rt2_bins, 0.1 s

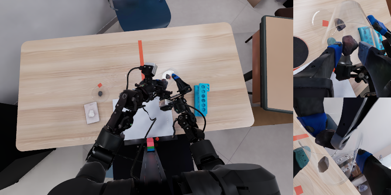R 328 -100 148, 93 33 17, 7 -61 79, 67. L 310 -75 167, 41 -66 -63, -41 -75 52, 23. Camera 142 10 752, 19 -2 -98, -10 -99 0

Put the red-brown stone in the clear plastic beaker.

0 128 129 128 127 128 129 86 128 128 129 128 128 129 148
